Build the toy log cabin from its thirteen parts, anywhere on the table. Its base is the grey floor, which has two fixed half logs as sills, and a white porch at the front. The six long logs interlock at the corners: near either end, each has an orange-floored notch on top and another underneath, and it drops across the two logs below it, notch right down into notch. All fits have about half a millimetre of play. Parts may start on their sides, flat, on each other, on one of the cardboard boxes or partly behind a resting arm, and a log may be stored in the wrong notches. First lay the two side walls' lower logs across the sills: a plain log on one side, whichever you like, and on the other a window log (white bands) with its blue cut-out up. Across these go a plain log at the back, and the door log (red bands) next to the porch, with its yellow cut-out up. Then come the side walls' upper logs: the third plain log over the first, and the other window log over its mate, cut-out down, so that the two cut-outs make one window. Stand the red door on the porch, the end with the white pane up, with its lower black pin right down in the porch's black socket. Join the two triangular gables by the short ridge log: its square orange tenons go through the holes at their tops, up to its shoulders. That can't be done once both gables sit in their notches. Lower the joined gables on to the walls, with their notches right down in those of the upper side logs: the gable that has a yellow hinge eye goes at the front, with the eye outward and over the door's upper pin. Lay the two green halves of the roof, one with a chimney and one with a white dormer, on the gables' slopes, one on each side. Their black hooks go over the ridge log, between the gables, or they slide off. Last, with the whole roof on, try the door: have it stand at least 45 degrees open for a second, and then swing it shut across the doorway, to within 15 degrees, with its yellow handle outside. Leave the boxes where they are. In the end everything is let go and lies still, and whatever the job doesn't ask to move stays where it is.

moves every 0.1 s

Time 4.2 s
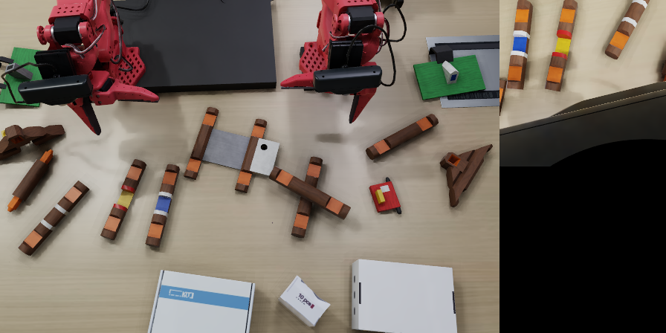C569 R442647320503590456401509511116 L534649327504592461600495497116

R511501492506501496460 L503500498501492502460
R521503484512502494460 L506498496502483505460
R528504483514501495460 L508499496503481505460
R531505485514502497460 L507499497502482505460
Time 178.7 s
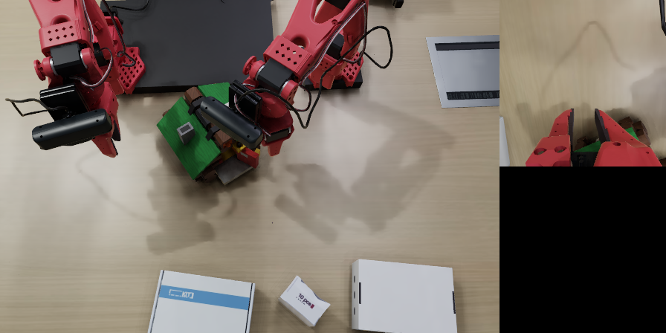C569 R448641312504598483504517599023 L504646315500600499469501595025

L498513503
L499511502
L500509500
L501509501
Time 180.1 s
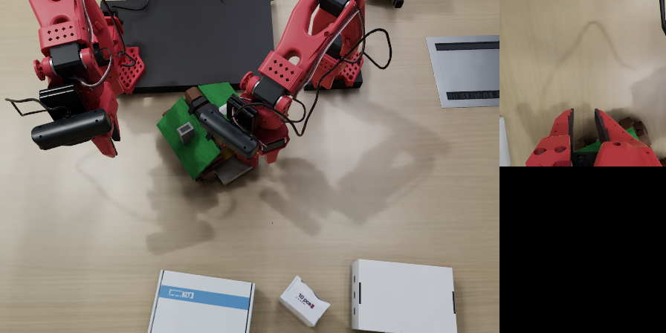C569 R448641312504598483504517598023 L503652314501600500468501595025

hold
hold
L498499493
L496498486500500500500
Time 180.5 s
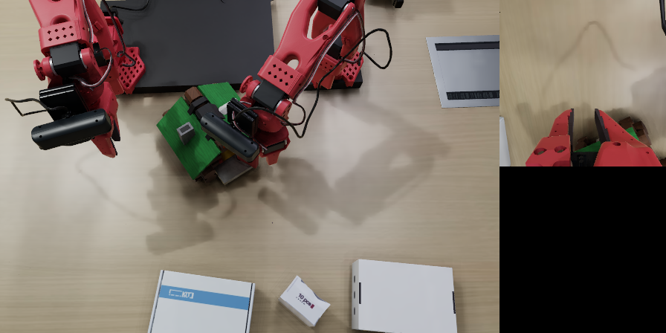C569 R448641312504598483504517598023 L503653314502600501468499595025

L494497482
L495496481
L492497483
L488497486
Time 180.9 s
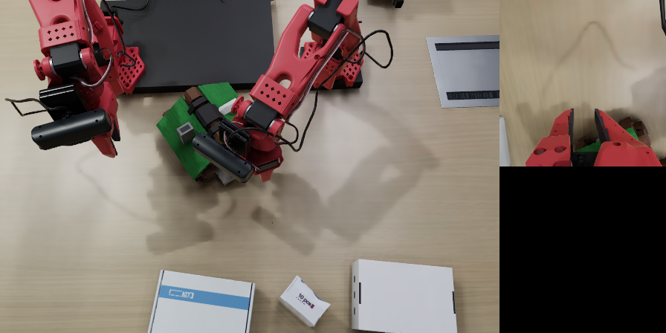C569 R448641312504598483504517598023 L501653307502600501468499595025

L491497492
L491497494
L489497494
L489497495
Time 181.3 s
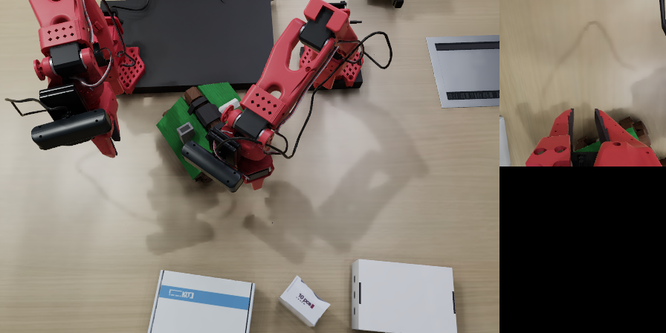C569 R448641312504598483504517598023 L497653304502600501468499595025

L493496497
L493497499
L492497499
L491497500
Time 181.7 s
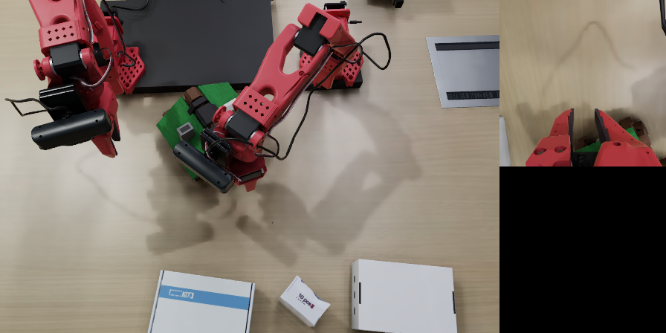C569 R448641312504598483504517598023 L495653304501600501468499595025

L491497499
L492498500
L495498500
L497497500
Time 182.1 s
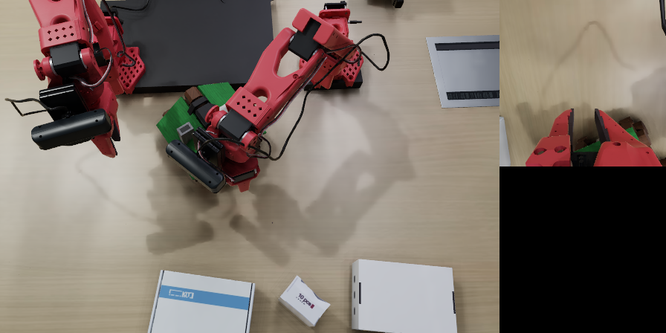C569 R448641312504598483504517598023 L493653304501600501468500595025

L498497500
L498498500
L499498500
L499498500
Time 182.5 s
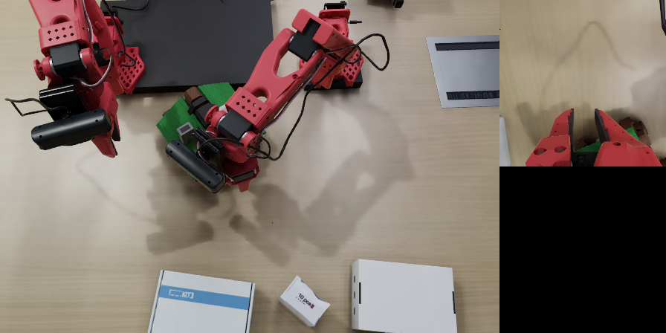C569 R448641312504598483504517598023 L493653304501600501468500595025

L499498500
L499498500
hold
hold
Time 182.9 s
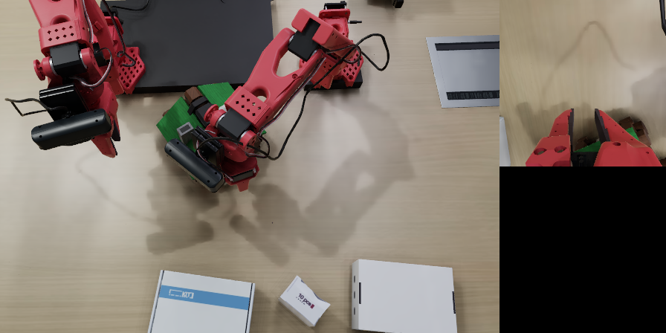C569 R448641312504598483504517598023 L493653304501600501468500595025

L504488495499499501500
L509478492
L520480492497494502500
L532486494495489503500
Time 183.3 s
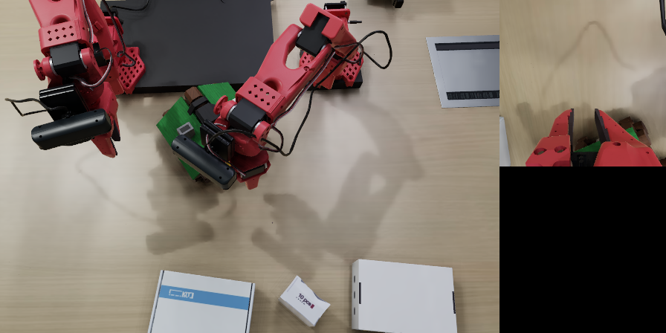C569 R448641312504598483504517598023 L498645302499600498462502592025

L529494499497491502500
L529499504498490501500
L533498506496486502500
L529499506497487501500
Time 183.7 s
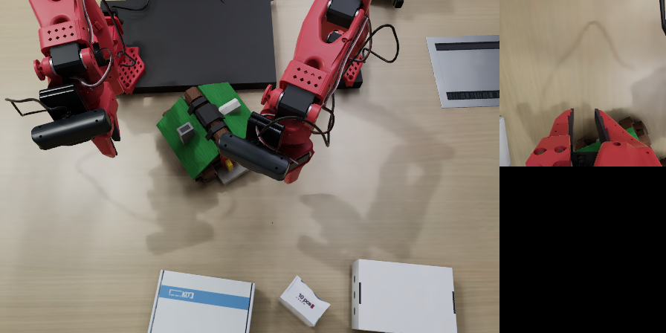C569 R448641312504598483504517598023 L510643303497600493447505585025

L526500508497488501500
L527499509496487501500
L525500509497488501500
L515501505498493500500
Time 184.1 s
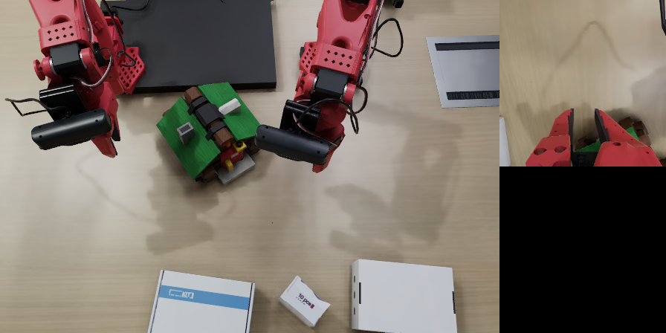C569 R448641312504598483504517598023 L519642306497599488435507576025

L512500505498494501500
L512499506498493501500
L512500506498493501500
L510501505498494500500
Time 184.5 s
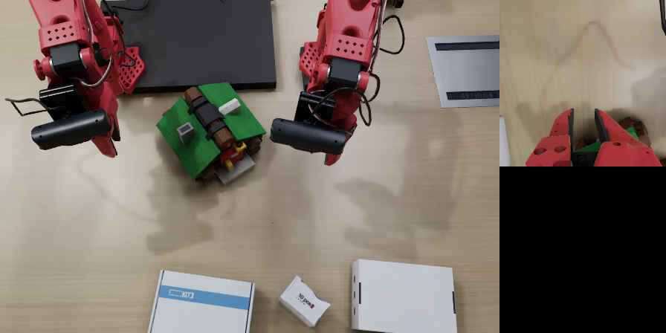C569 R448641312504598483504517598023 L523642309498599486430509570025

L508501504498495500500
L508500504499496500500
L508500503499496500500
L508500504498496500500
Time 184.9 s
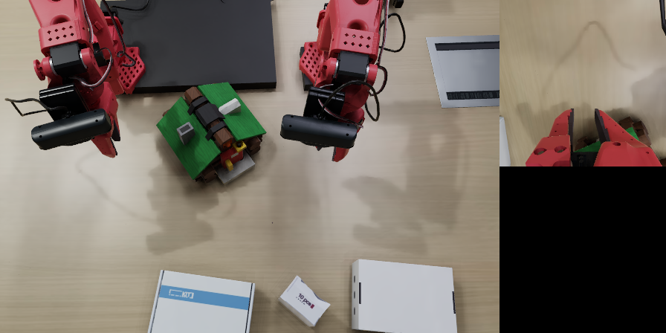C569 R448641312504598483504517598023 L525641310498599483426510566025

L506501504499497500500
L504502502
L502502501
L502501501
L502501500
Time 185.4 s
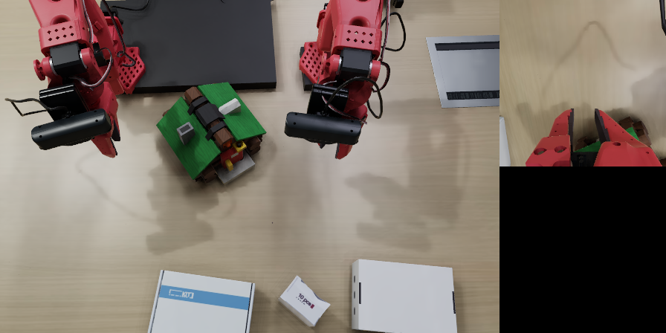C569 R448641312504598483504517598023 L526641310498599483425510565025

L502501500
hold
hold
hold
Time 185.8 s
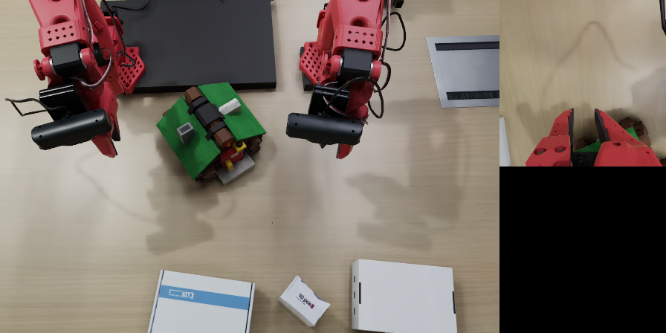C569 R448641312504598483504517598023 L527642311498599484424510565025

hold
hold
hold
hold
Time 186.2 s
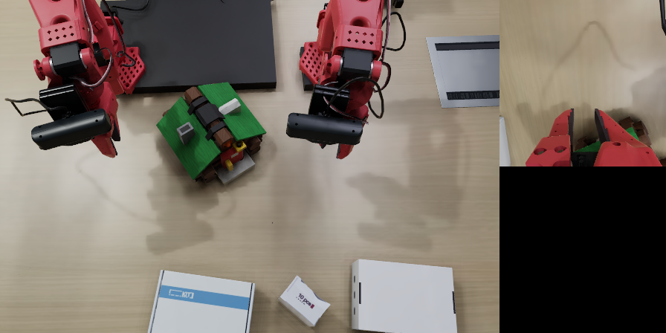C569 R448641312504598483504517598023 L527642310498599483424510564025

hold
hold
hold
hold
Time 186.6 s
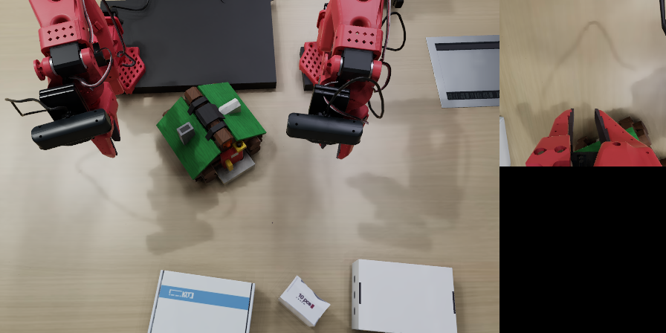C569 R448641312504598483504517598023 L527642310498599483424510564025

hold
hold
hold
hold
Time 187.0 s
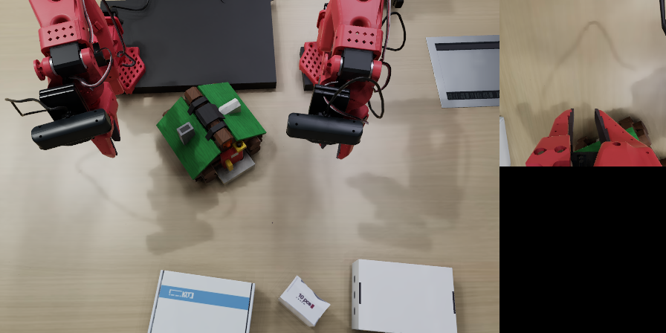C569 R448641312504598483504517598023 L527642310498599483424510564025

done
